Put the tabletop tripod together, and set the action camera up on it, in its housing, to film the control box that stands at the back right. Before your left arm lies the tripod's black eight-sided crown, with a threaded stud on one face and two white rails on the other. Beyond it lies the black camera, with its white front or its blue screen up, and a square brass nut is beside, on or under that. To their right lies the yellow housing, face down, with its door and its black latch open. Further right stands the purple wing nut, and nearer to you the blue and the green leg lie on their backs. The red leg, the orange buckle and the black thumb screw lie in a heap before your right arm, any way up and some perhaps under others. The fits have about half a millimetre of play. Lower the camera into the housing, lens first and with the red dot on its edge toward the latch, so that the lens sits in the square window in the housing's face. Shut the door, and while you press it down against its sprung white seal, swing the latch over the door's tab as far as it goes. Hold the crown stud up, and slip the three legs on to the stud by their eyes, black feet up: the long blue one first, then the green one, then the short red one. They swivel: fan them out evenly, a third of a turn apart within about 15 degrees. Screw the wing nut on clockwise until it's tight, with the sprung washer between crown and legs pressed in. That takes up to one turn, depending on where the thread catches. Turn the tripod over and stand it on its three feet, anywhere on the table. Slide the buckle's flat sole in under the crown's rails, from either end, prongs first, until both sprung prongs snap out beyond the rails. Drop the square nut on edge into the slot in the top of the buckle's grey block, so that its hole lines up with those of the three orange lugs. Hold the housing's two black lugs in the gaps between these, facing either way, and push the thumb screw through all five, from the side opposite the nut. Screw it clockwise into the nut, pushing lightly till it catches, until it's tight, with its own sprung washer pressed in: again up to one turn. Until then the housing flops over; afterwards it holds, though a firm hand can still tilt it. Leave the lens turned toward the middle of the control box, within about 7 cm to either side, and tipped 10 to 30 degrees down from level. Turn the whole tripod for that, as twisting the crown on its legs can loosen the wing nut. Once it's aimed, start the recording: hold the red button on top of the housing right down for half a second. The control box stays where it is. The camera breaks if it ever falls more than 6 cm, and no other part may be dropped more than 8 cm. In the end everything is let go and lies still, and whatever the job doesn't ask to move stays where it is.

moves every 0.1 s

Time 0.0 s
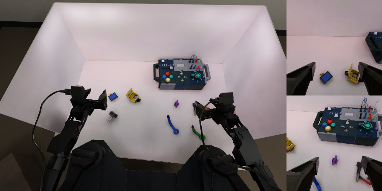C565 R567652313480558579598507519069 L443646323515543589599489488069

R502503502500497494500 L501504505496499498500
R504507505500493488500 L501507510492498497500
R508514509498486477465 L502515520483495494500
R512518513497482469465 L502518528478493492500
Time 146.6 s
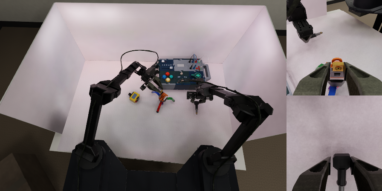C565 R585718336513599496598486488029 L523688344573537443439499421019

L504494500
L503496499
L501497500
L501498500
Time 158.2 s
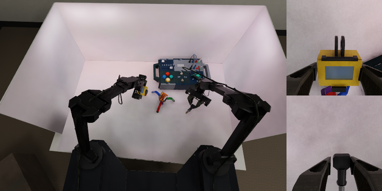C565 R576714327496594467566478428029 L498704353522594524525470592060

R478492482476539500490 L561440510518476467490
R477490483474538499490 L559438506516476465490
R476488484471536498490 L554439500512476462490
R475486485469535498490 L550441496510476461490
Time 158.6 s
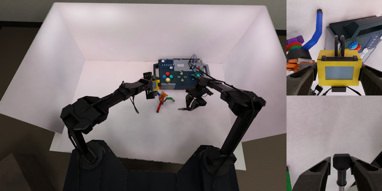C565 R567710321476581446527452417029 L517687353547574548480456587060

R475484487467532497490 L541447491506476460490
R475482489466530497490 L534452487503476459490
R476480493464528496490 L525464482500477459490
R478479496462526496490 L518472480499478459490
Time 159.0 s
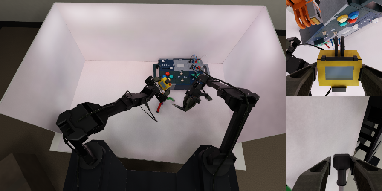C565 R557703318456556430496421439029 L528675348558549565437478574060

R480479500462521496490 L509490482498482467490
R483480504463518497490 L504505484498485475490
R483487509474511498490 L501514492499491486490
R483492513485506500490 L501517497499496494490
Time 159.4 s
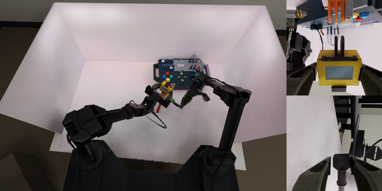C565 R551697320442531424484405473029 L529677343558536573422499563060

R485497511493503501490 L501510500
R486499507496501501490 L501504500
R492501504
R496501501
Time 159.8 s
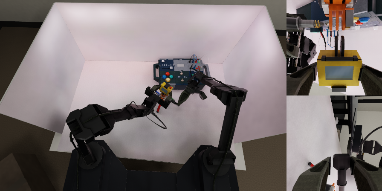C565 R547696323441528425485404476029 L529679343558536573422500562060

L502498501
L502498501
L502499500
L502498500
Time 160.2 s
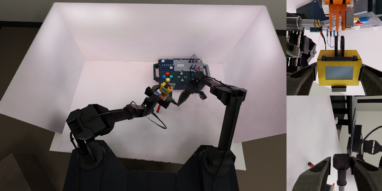C565 R547696323441528424485404477029 L529679343558535573422500562060

L502498500
L502498500
L502499500
hold
hold
hold
L501498500
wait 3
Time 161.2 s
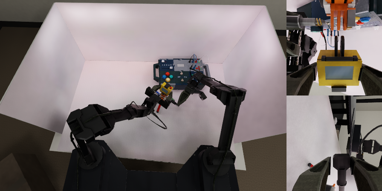C565 R547696323441527424485404478029 L529679343558535573422500562060

hold
L500502500
L500503500501500499490
L500505500502499499490
L500506500
L500504500
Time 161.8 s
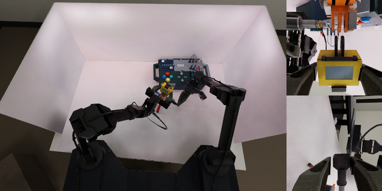C565 R547696323441527424485404478029 L530680343558533574422500562060

L499503500
L498502500
hold
L498502500
L498502500
hold
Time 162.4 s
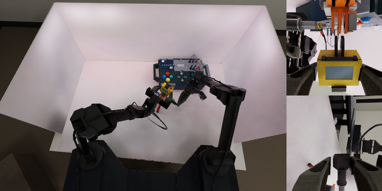C565 R547696323441527424485404478029 L530680343558533574421500562060

hold
L499502499
L499504499
L499506498
L498507499
L498508499
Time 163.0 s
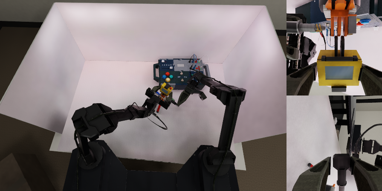C565 R547696323441527424485404478029 L530681343558533575421500561060

L498509499
L499510498
L498507499
L498507499
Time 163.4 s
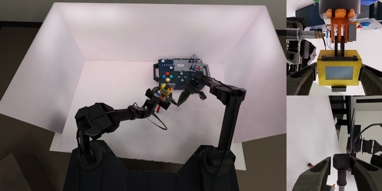C565 R547696323441527424485404478029 L530684343558533575421500561060

L499508499
L498510499
L499509498
L499507498
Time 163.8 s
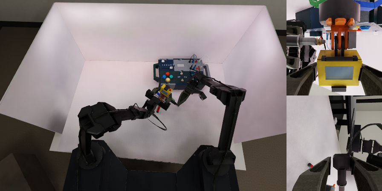C565 R547696323441527424485404478029 L530686343558533575421500561060

L498506499
L499503499
L499502499
L498502499
L499502498
L499502498
L499502499
hold
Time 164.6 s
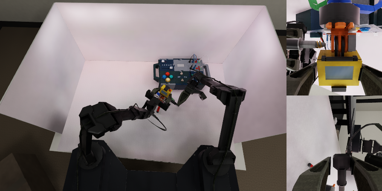C565 R547696323441527424485404478029 L530687343558533574421500562060

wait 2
R499500501
R497499502
R496500504500499499490
R493500504
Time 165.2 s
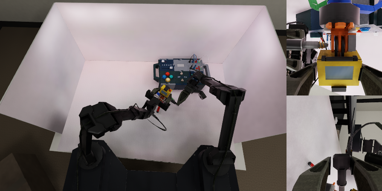C565 R546696324441527424484404478029 L530687343558533574421500562060

R494500503
R494500503
R494501504
R494501504
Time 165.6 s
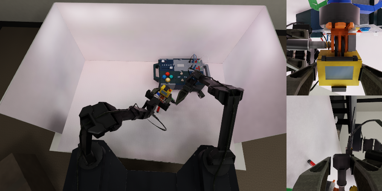C565 R544696325442528424484404478029 L530687343558533574421500562060

R496500503
R497500502
R498500501
hold
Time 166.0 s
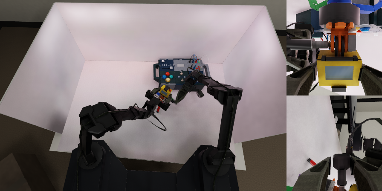C565 R544696326442527423484404478029 L530687343558533574421500562060

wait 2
R497500502
R494501503 L500499500
R493501505
R491500506
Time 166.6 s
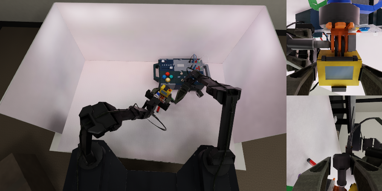C565 R543696327442527423484404479029 L529687343558533575421500561060

R489500507
R489500508 L501499499
R490500507 L502499498
R489500507 L502499497
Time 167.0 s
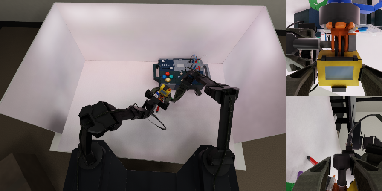C565 R541696329442526423484404479029 L529687344557533575421500561060

R491500505 L502499497
R494500503 L503500497
R495500502 L503500497
R496500502 L503499497
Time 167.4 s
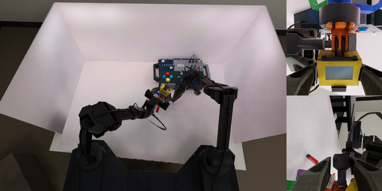C565 R540696329442526423484404479029 L529687344557533575421500561060

R496500502 L503499497
R496500501 L502499498
R497500502 L502499498
R496500501 L502499498
R497500502 L502499498
R497500501 L502499498
R497500502 L502499498
R497500501 L502499498
R497500502 L502499498
R497500501 L502499498
R495500502 L502499498
R494500503 L502498498
R493500504 L502498498
R495499503 L501498499
R498500502 L502498499
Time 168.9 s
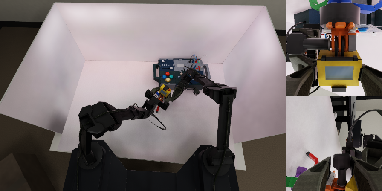C565 R538696330442527423484404479029 L529687343557533575421500561060

R498499502 L502498499
R498499501 L502498499
R498500501 L502498499
R498500501 L502498499
R497500501 L502498499
R498500501 L502498499
R497500501 L502498499
R498500501 L502498499
R498500501 L502498499
R497500501 L502498499
R497500501 L502498499
R498500501 L502498499
R498500501501500500518 L502498499
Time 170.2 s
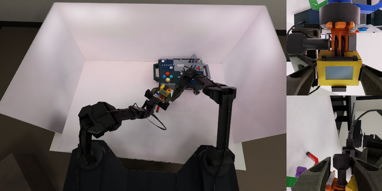C565 R538696331442527423484404478031 L529687343557533575421500561060

R498500501501500500518 L502498499
R499500500501500500512 L501498500
R503500499 L498500503
R504500500 L497500504
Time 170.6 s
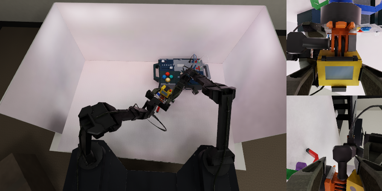C565 R537696331441528424484404477045 L530687342559533574422500562060

R504499499 L497500504
R507497505 L497500503
R510495511 L497500503
R515496513510500503500 L497500503
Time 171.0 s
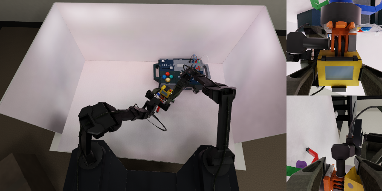C565 R538695333442529424485404475045 L530686342559533574422500562060

R519498511520499505500 L497500503
R521505506532496506505 L498500503
R521510501540493506505 L498500503
R524516500543489504500 L498500502
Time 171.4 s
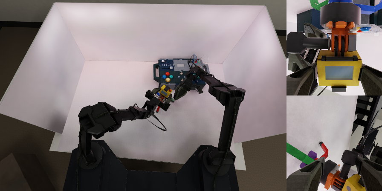C565 R545699334444552435495420440049 L530687342558533574421500562060

R526519502544486501500
R531519505542482499500
R533518507541479498500
R536515510539476497500
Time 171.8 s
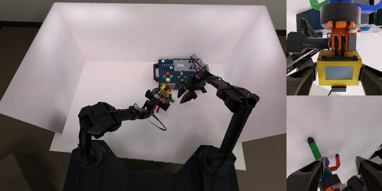C565 R554706335457580458514460409050 L529687343558533574421500562060

R536513512538474495500
R537510513536471493500
R536507514535470492500
R535503515533468491500
